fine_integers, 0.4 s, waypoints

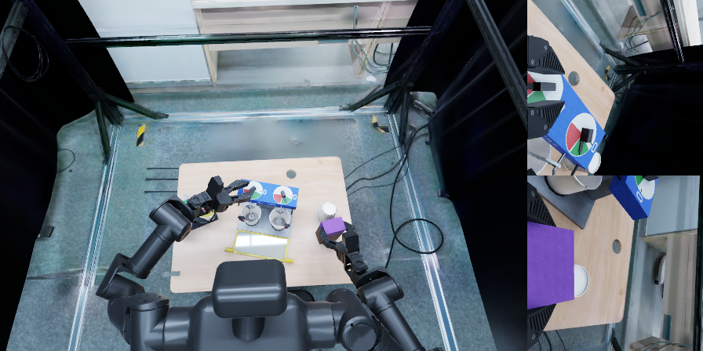R 344 -322 148, 80 17 -58, 21 -98 1, 84. L 488 5 244, 47 -72 -50, -84 -55 0, 32. Camera 9 -38 1379, 42 -1 -91, -5 -100 -1
34409,-32202,14752,-26982,-2915,-13902,8393,48792,498,24363,20914,-11302,12004,3241

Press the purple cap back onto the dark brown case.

34173,-32187,14616,-27059,-2781,-13704,10632,49506,-575,22199,20908,-11296,12008,3356
